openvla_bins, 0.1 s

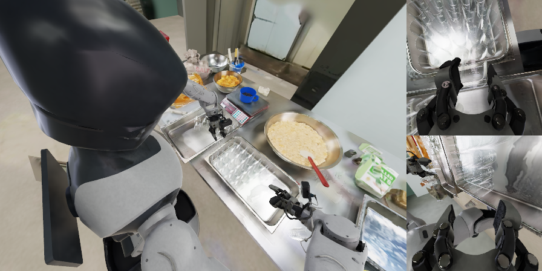R 324 271 633, -41 -18 89, 28 91 32, 71. L 101 15 831, 30 93 19, -88 35 -31, 43. Camera 843, 0 -59 -81

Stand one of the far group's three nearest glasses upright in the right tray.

118 118 134 143 120 132 152 136 138 119 110 131 119 62
